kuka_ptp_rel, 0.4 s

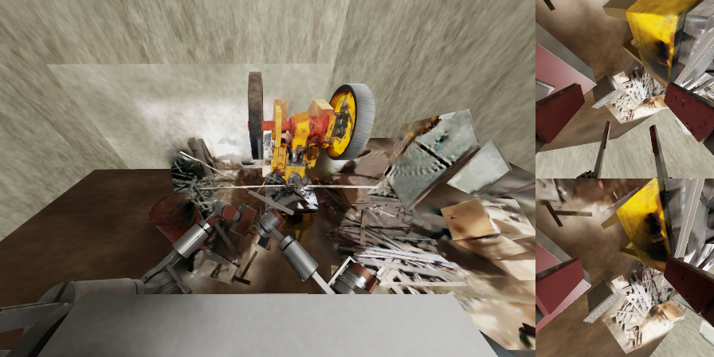R joints 127 -112 -124 -54 -21 84 -19, 481 -35 73, 42 -20 -88, 75 -48 47, 84. L joints -106 -98 124 -77 -26 69 -89, 523 68 66, 14 -55 -83, 81 -42 41, 84. Torso joints 168. Base. Camera 58 0 886, 74 0 -68, 0 -100 0

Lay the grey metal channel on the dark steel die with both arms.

SET_base({forward 18.3, left 7.6, turn_left 0.00})
